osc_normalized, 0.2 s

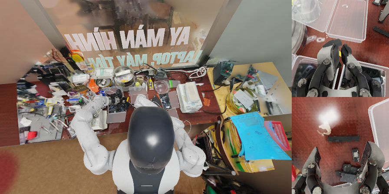R 413 84 45, 4 18 -98, 97 -22 -1, 84. L 518 195 60, 30 -83 -47, -94 -34 0, 0. Camera 13 7 1237, 41 0 -91, 1 -100 1

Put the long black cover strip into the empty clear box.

[0.006, -0.005, 0.000, -0.005, -0.009, 0.001, -0.40, 0.000, 0.000, 0.000, 0.000, 0.000, 0.000, 1.00]
